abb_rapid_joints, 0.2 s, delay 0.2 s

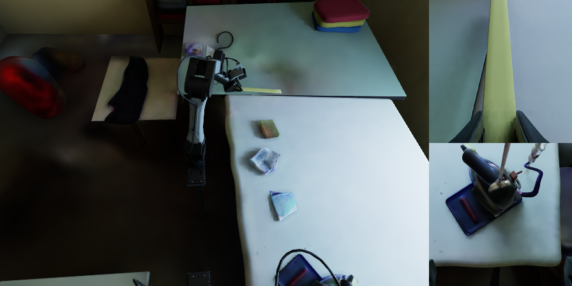R joints -12 77 99 -84 -7 -11, 274 -306 319, 49 2 -87, 2 -100 -1, 98. L joints 73 115 78 -30 45 60, 239 654 84, 75 6 -66, 7 -100 -1, 25. Camera 55 -208 967, 3 52 -85, 100 -6 0
T_ROB_R: MoveAbsJ [-11.8,76.5,99.0,-84.2,-6.8,-11.1], vmax, fine, tool0;
T_ROB_R: g_MoveTo 98.2;
T_ROB_L: MoveAbsJ [73.3,114.8,77.6,-30.3,44.9,60.5], vmax, fine, tool0;
T_ROB_L: g_MoveTo 24.8;

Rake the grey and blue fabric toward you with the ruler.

T_ROB_L: MoveAbsJ [76.1,129.5,93.5,-29.9,53.8,61.3], vmax, fine, tool0;
T_ROB_L: g_MoveTo 0.0;
